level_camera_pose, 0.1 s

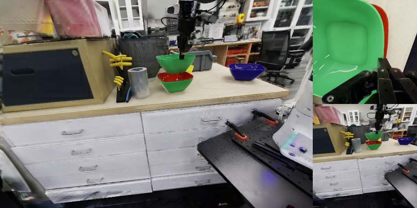R 118 98 660, -7 96 28, 20 29 -94, 2. Camera 308, -4 47 88, 100 8 0
R530524415493596528520529406002

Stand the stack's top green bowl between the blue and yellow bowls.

R529524415493596528520529406000
